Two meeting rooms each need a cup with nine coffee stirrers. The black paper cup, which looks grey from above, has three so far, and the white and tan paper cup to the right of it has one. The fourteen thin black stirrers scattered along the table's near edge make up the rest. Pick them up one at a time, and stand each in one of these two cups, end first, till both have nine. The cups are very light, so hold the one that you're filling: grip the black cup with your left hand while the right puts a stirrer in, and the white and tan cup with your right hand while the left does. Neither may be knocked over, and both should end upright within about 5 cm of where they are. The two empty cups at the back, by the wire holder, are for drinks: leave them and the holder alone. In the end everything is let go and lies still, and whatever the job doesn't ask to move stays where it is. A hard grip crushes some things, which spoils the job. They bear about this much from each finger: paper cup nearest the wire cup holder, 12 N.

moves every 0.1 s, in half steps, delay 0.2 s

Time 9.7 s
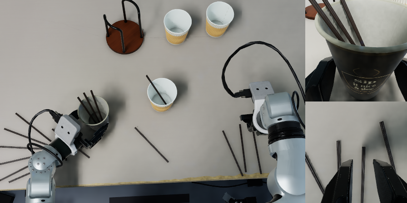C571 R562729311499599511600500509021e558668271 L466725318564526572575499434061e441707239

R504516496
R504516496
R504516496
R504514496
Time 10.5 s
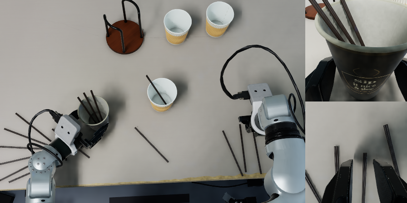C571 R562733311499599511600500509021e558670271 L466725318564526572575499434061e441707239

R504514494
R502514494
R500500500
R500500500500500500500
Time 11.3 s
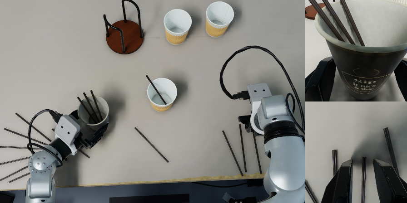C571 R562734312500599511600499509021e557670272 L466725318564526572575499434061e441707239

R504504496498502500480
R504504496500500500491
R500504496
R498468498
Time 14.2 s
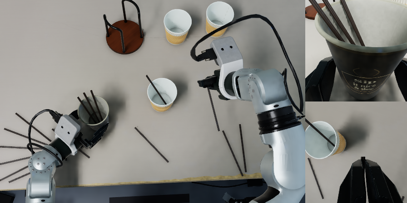C571 R527697330462583540590524537003e553657274 L466725318564526572575499434061e441707239

R397426521528480528498
R407436516526482524498
R417446513523484523498
R417452511523486523498
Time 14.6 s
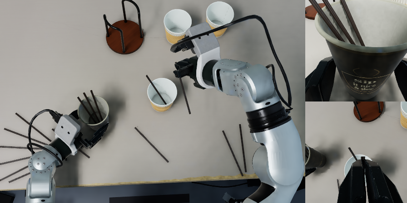C571 R510685335444569547580530551003e550656276 L466725318564526572575499434061e441707239

R412460508521486523498e473528518
R412466508522486525498e471532518
R416466507523488523498
R418464505525490522498
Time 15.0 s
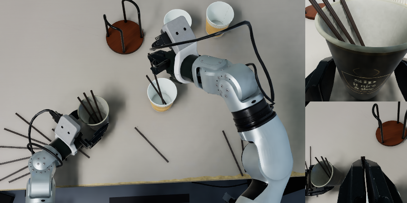C571 R495679336432555549571533562003e546658278 L466725318564526572575499434061e441707239

R412472500523488523498
R442480498515492517498
R443484494517492517498
R433490488519492517498
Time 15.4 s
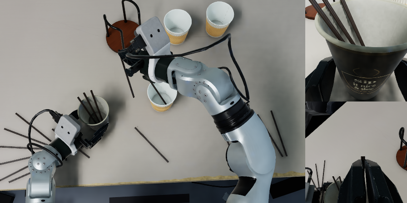C571 R481675337423541550563533570003e541663281 L466725318564526572575499434061e441707239

R415490481523488521498
R443486488517492515498
R455508483515494511498
R456532475515492509498
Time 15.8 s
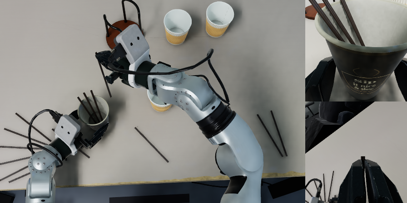C571 R469675335418529549556531577003e538669281 L466725318564526572575499434061e441707239

R448544465519490511498
R464548464518490507498e495562486
R482554463518490503498
R492554464516490501498
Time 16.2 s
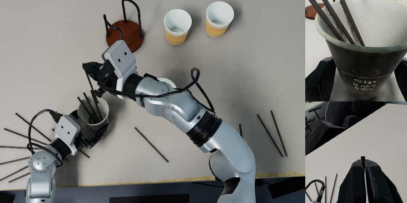C571 R463682331415522547552528581003e536676280 L466725318564526572575499434061e441707239

R492530472514492501498
R494528474512494499498
R499526478510496499498
R501528478510498501498
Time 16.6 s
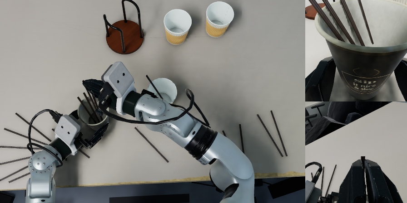C571 R462692326413520546549522584003e537684277 L466725318564526572575499434061e441707239

R499520482508498501498
R497514484508498501498
R497510486506496502498
R497510488506496502498
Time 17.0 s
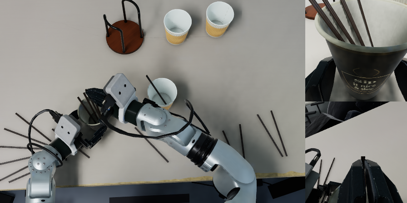C571 R462698324413519546549518585003e539688275 L466725318564526572575499434061e441707239

R497508488504496504498
R497510488
R497510488504498502498
R497504490
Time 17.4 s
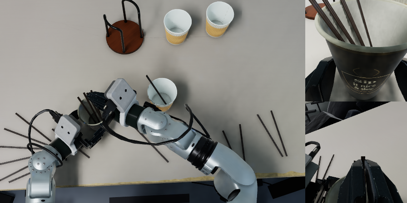C571 R463701322413519546549516586003e539689274 L466725318564526572575499434061e441707239

R495500490
R496494492
R496494492
R494494492
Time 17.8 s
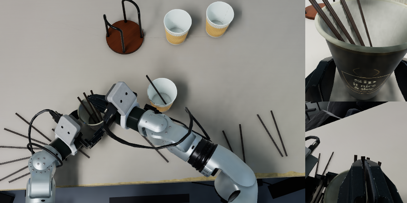C571 R463702322413519546548514586003e540690274 L466725318564526572575499434061e441707239

R496494494
R496496496
R496496496
R498496498
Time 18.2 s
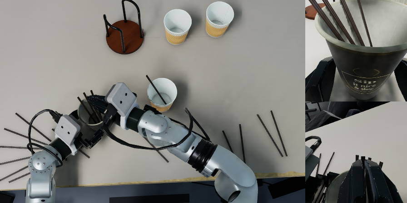C571 R463702321413518545548514587003e540690273 L466725318564526572575499434061e441707239

hold
hold
hold
hold
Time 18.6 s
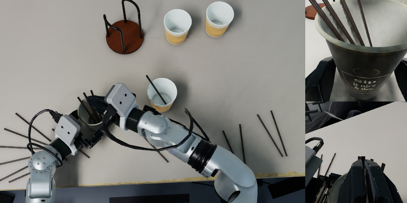C571 R462702321412517545548514587003e540691273 L466725318564526572575499434061e441707239

R500500500500500500531
R500500500500500500531
R500500500500500500522
R500500500500500500505
hold
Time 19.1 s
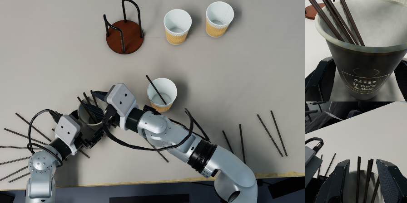C571 R462701321412517545548514587030e540690273 L466725318564526572575499434061e441707239

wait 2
R521486517496504494500
R542472531491506489500
R555464541487508483500
R562472536485510481500
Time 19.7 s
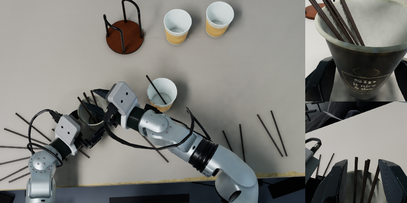C571 R464700323414519546549514586032e541689274 L466725318564526572575499434061e441707239

R570484532481510477500
R566490524481510479500
R567496518479510479500
R577502513477514477500
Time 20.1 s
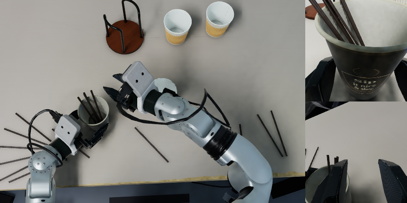C571 R476696329420533550556513582032e546681276 L466725318564526572575499434061e441707239

R567502512481512481500
R566504506481512481500
R574506503479514481500
R568502504481514483500
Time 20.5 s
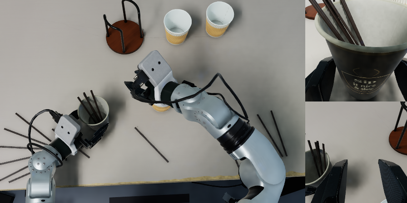C571 R487696331429549550563515576032e550674276 L466725318564526572575499434061e441707239

R568504496481514483500
R574506493479516481500
R570504494483516483500
R567508488481516483500
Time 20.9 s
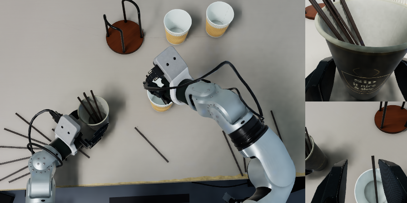C571 R499698331438562549571515569032e552670275 L466725318564526572575499434061e441707239

R575514483479516481500
R567512486481514483500
R565520482479514481500
R569528476477516479500
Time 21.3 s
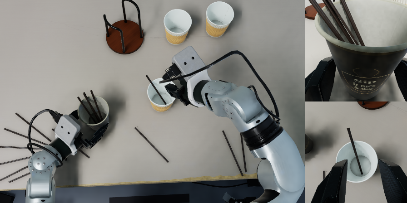C571 R511699329450573547578514561032e555666273 L466725318564526572575499434061e441707239

R561524478479516483500
R558532474479516483500
R558540472477514481500
R551536475479512483500
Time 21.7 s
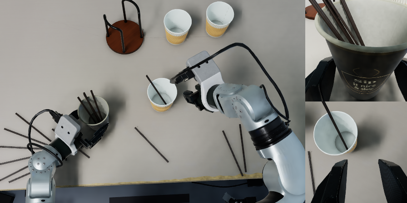C571 R521704325462583541584512553032e557665272 L466725318564526572575499434061e441707239

R552546469477514481500
R556550464475516480500
R548546467477514483500
R548546465477512483500
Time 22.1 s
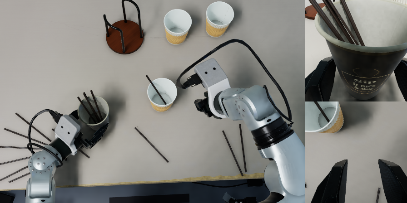C571 R529711321474591533588509547032e558665272 L466725318564526572575499434061e441707239

R546546463477512483500
R544546461477512483500
R530528474485508489500
R525522476487506491500
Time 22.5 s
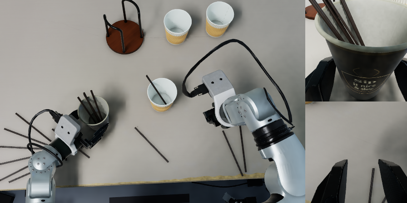C571 R536718315485596523591505540032e558667271 L466725318564526572575499434061e441707239

R525520478488506493500
R527522476487508491500e504492498
R525520480490508493500e502492498
R521516483490506495500
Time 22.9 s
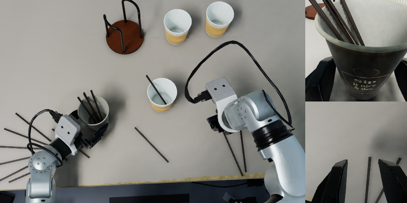C571 R539722311491598516593502538032e558668271 L466725318564526572575499434061e441707239

R517512487492506495500
R519510489494506494500
R517510489494506494500
R517512487492506495500
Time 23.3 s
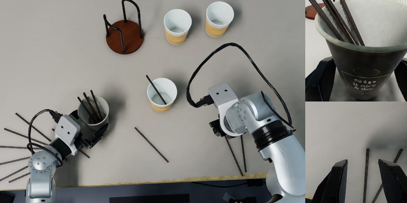C571 R542725309494599512593501536032e558668271 L466725318564526572575499434061e441707239

R515510489494504496500
R511506491496504498500
R510504493
R510502495
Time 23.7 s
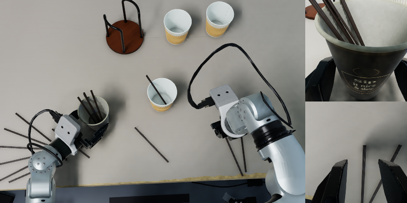C571 R543726308497599510594500535032e558668271 L466725318564526572575499434061e441707239

R508500497
R508500497
R508500497
R504500498
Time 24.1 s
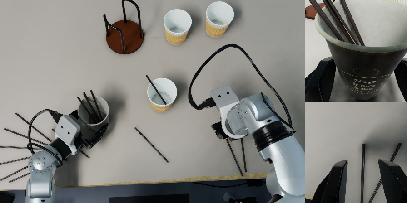C571 R544727307497599510594500534032e558668271 L466725318564526572575499434061e441707239

hold
hold
hold
hold
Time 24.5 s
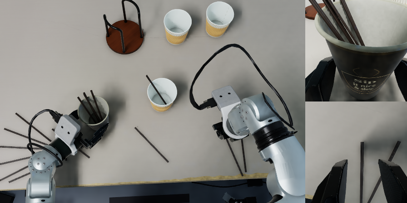C571 R544727307497600509594500534032e559668271 L466725318564526572575499434061e441707239

R500512500500500500488
R500522502500500500488
R500526504500500500493
R500524504
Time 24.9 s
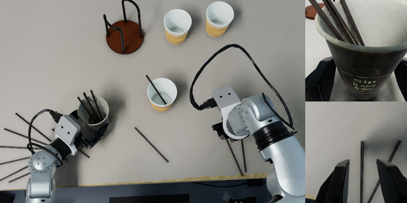C571 R544728307497600509594500533025e559668271 L466725318564526572575499434061e441707239

R502520502
R502520502
R500520502
R500520502
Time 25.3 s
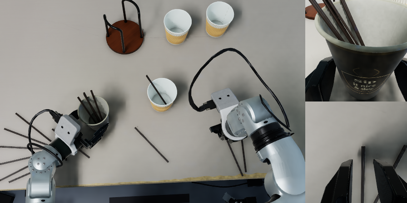C571 R544731307497600508594500533021e558670271 L466725318564526572575499434061e441707239

R500514502
R500508502
R500506502
R500504500
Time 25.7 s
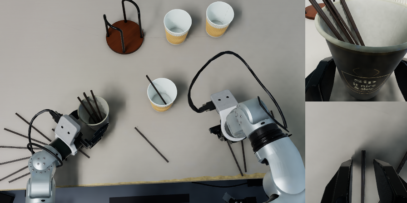C571 R544734307497600508594500533021e558671271 L466725318564526572575499434061e441707239

hold
hold
hold
R500504500500500500479
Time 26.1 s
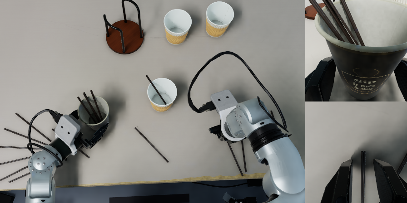C571 R544734307497600508594500533021e558671271 L466725318564526572575499434061e441707239

R500506500500500498479
R500506498500500498491
R498506496
R498468498
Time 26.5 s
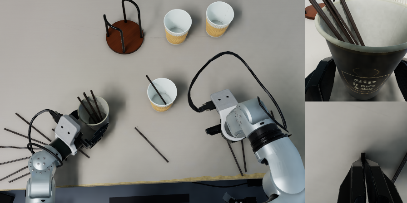C571 R544734308497600509594500533003e558671271 L466725318564526572575499434061e441707239

R500432498
R496438496
R494466498
R494492496
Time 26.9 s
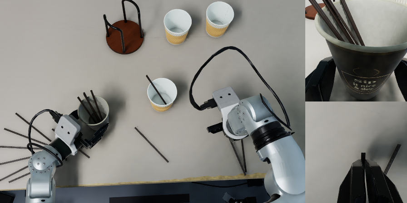C571 R545728308499600509595498533003e558669271 L466725318564526572575499434061e441707239

R496492500
R496492502
R498494502
R498494502
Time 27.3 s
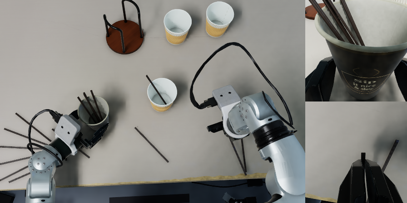C571 R545726307498600508594499533003e558668271 L466725318564526572575499434061e441707239

R498496502
hold
hold
hold
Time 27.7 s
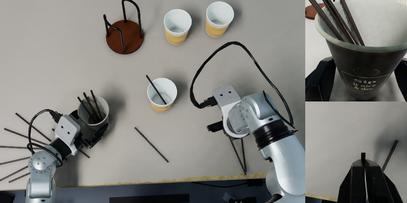C571 R544726307498600509594499533003e558667271 L466725318564526572575499434061e441707239

R478472525513494509498
R457444547525490518498
R438424560534486524498
R430422559534484526498
R421416549534482526498
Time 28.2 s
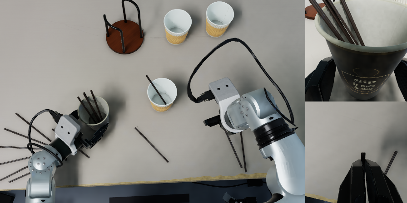C571 R540720312491598517593502537003e558665271 L466725318564526572575499434061e441707239

R415414543532482528498
R406410534530480530498
R402408528530478530498
R395410521528476532498
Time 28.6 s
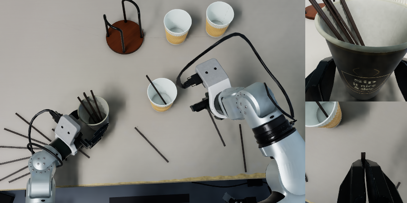C571 R527705321474590534588508547003e557661272 L466725318564526572575499434061e441707239

R391412517528476532498
R387418515526476532498
R385420513528476534498
R397434513526482530498
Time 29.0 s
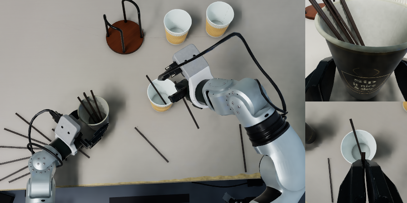C571 R510690325454578543579513560003e554659274 L466725318564526572575499434061e441707239

R409446514524486529498e467524520
R419454513522490525498e465528520
R423460515522492527498
R427464517522496525498
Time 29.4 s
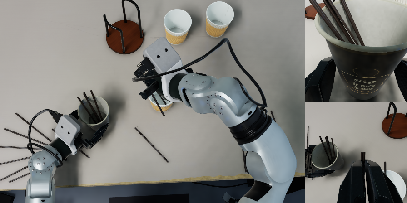C571 R491681326436562546568517571003e548660277 L466725318564526572575499434061e441707239

R425470513522496525498
R420478509522496525498
R420484507522496527498
R422488505522496525498
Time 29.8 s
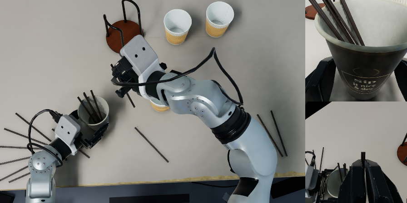C571 R478676328427547549563518576003e542665280 L466725318564526572575499434061e441707239

R434512498521498521498
R439536492519498519498
R445544489519498517498
R465550484517496509498
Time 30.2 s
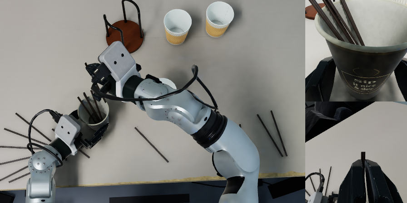C571 R465677328420531552559518579003e537672281 L466725318564526572575499434061e441707239

R487558479512496503498
R498564476510494499498e509556477
R499544480508496499498e505542482
R499532484508496501498
